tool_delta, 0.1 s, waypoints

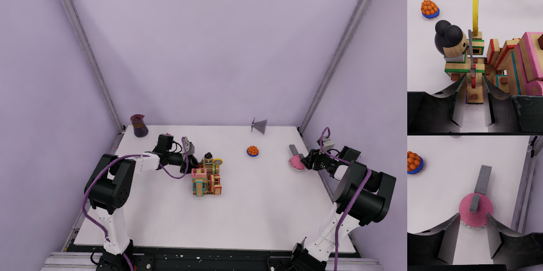R 505 734 559, -27 39 88, 96 4 28, 43. L -24 714 494, 97 24 0, 0 -3 -100, 24. Camera 825, 0 71 70, 100 1 0

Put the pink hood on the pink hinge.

R519502495502506495501 L492499496503497497476
